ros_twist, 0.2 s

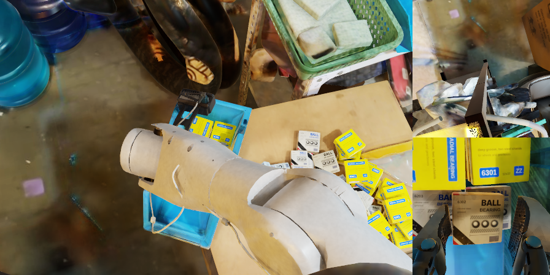R 503 -66 53, 23 -42 -88, -54 -81 25, 54. L 461 341 474, 54 -14 -83, -29 -96 -3, 121. Camera 186 27 1016, 34 -9 -94, -26 -96 0

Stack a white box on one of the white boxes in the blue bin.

right_twist: {linear: {x: -0.005, y: -0.015, z: 0.004}, angular: {x: -0.13, y: -0.05, z: 0.04}}
right_gripper: {position: 0.040}
left_twist: {linear: {x: 0.000, y: 0.000, z: 0.000}, angular: {x: 0.00, y: 0.00, z: 0.00}}
left_gripper: {position: 0.121}
